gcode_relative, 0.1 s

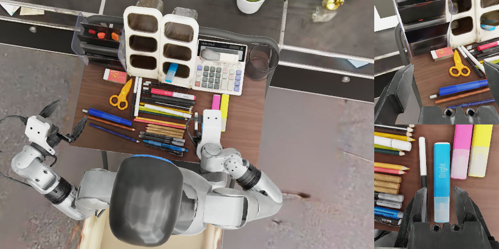R 187 -86 46, 47 12 -87, 13 -99 -6, 34. L 174 282 170, 90 -33 -28, -34 -94 3, 84. Camera 46 -43 1014, 17 2 -99, 16 -99 1

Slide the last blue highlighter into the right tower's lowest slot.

T1 G91 G1 X1.2 Y1.2 Z0.3 A0.3 B0.1 C-0.1 S33.3
